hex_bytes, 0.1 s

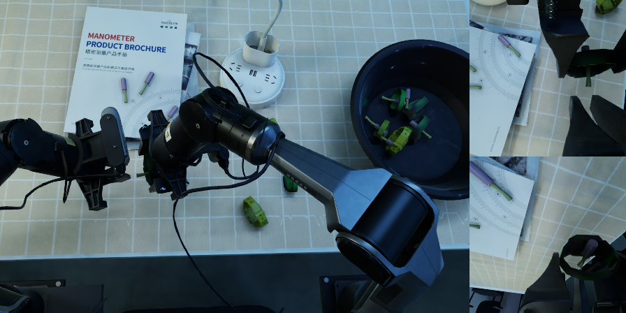R -78 736 214, -42 91 -9, 32 5 -95, 61. L -130 733 209, 48 87 11, 25 -1 -97, 18. Camera 851, 8 95 31, 100 -9 0

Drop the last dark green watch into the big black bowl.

8B181779480281382F7E48917878758947AF6C6D13
